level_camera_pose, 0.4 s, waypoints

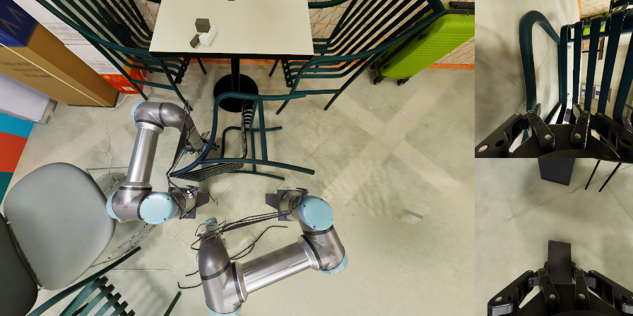R -236 1230 -350, -4 98 18, 97 0 26, 52. L -179 1128 356, 88 42 -22, 42 -91 -4, 75. Camera 1250, -1 97 23, 100 1 0
R441807163496598518597500526052 L455782339588542478542409496075

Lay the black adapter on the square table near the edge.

R441807162495598518597500526011
